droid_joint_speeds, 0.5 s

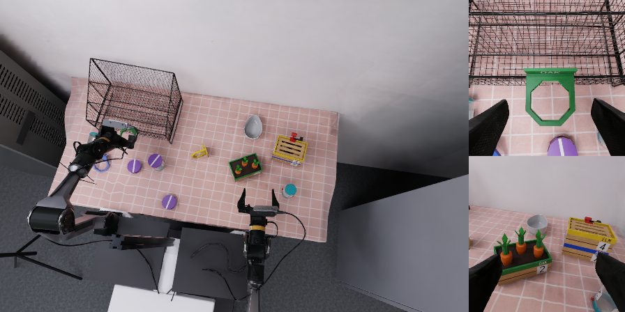R joints 2 0 4 -4 13 -3, 185 -282 166, 96 6 -26, 9 -99 12, 100. L joints 2 78 -44 -16 25 17, 338 290 149, 56 -3 -83, -6 -100 0, 91. Camera -6 -209 1212, 29 4 -96, 14 -99 1

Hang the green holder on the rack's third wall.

[0.00, 0.00, 0.00, 0.00, 0.00, 0.00, 0.00, -0.01, 0.12, 0.01, -0.09, -0.13, 0.09, 0.10]
